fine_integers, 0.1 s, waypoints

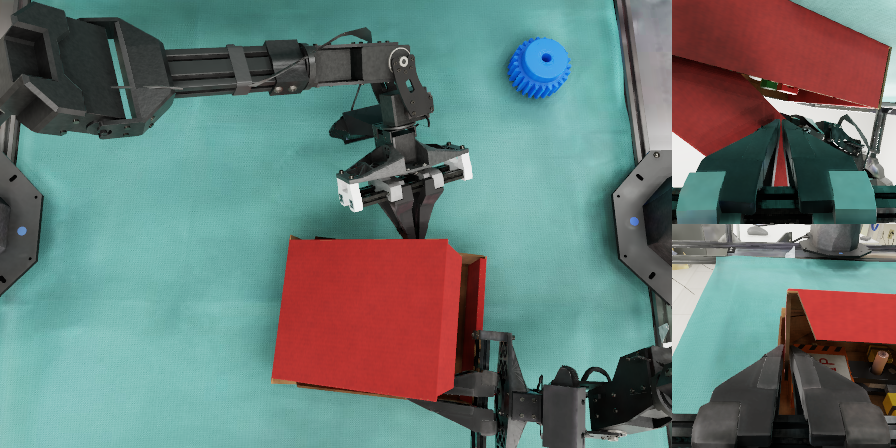R -202 -92 105, 10 99 -8, 99 -9 4, 2. L -26 -97 93, -84 -17 -52, 32 -92 -21, 0. Camera -160 13 786, 22 -2 -98, -1 -100 2
-20197,-9210,10459,-13267,-12468,-12629,247,-2574,-9685,9312,-26525,-6023,15211,0

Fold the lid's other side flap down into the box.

-20128,-9787,9497,-13334,-13019,-12581,52,-2450,-9856,9422,-26691,-6033,15276,0
